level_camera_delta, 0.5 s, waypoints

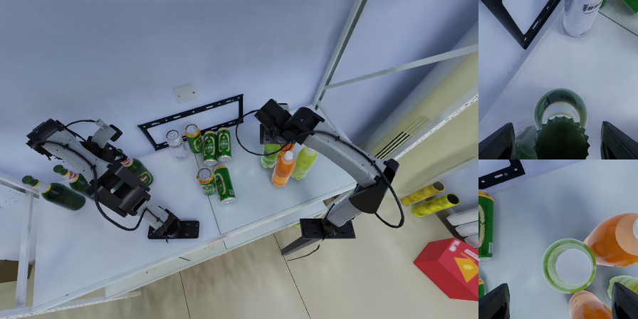R 126 651 455, -2 83 56, 100 1 2, 71. L -435 678 391, 29 85 43, 83 1 -56, 59. Camera 929, 0 88 47, 100 0 0

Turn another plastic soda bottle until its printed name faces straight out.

R501490496506500501501 L508500505504502496501
